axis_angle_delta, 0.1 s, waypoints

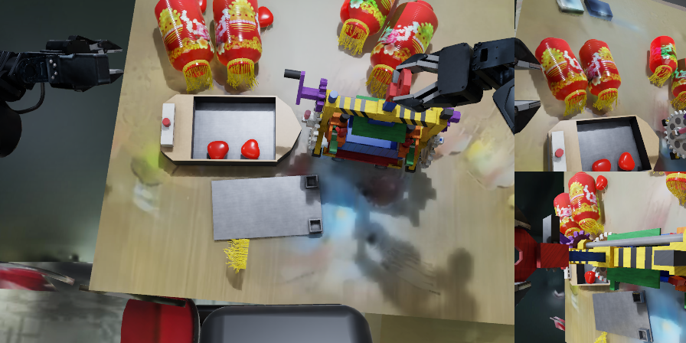R 501 -226 357, 12 70 -71, -99 15 -2, 50. L 577 284 293, 43 -50 -75, -87 1 -50, 32. Camera 155 20 1162, 24 0 -97, 0 -100 0

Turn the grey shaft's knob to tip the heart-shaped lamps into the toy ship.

right position: -0.1 0.0 -0.6; rotation: 0.04 1.00 0.01 0.4; gripper: 0.7
left position: 0.0 0.0 0.0; rotation: -0.11 -0.56 -0.82 0.5; gripper: 3.2
